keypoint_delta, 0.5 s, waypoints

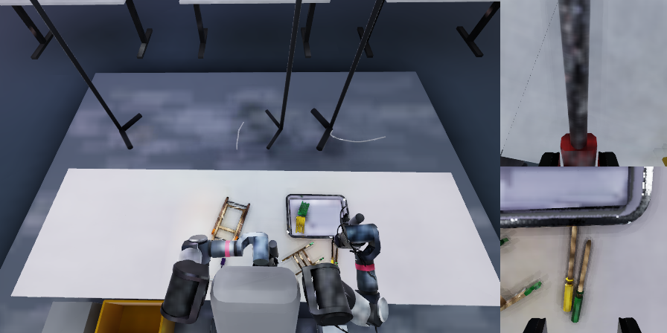R 427 1236 333, 5 99 10, 100 -4 -5, 45. L 64 1340 229, 13 97 -21, 90 -3 43, 22. Camera 1400, -1 85 53, 100 1 0

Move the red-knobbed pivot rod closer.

L482513515497500528556497527
